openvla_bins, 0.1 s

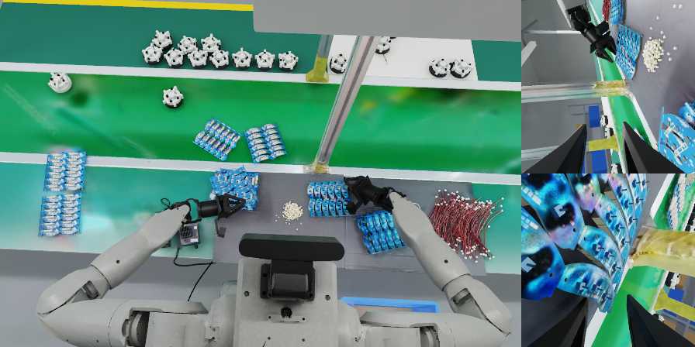R 339 39 1459, -57 -28 77, -46 -66 -59, 35. L -66 105 1325, 96 -13 24, -17 38 91, 33. Camera 1424, 0 -35 -94

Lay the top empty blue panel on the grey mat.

131 131 126 128 128 128 101 128 128 128 128 128 128 95
